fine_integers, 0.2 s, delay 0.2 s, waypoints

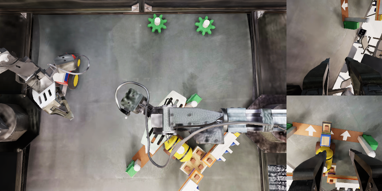R 1 -63 189, -2 -3 -100, 84 -54 0, 41. L 28 209 188, -51 -47 -72, -55 -46 69, 29. Camera -6 -8 861, 12 1 -99, 0 -100 -1
65,-6258,18894,27382,14977,-465,4055,2799,20936,18754,21895,-10034,-3766,2860

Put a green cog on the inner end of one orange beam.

2701,-5792,19566,27626,14958,-355,4200,2632,21050,18166,22026,-9875,-4102,2962
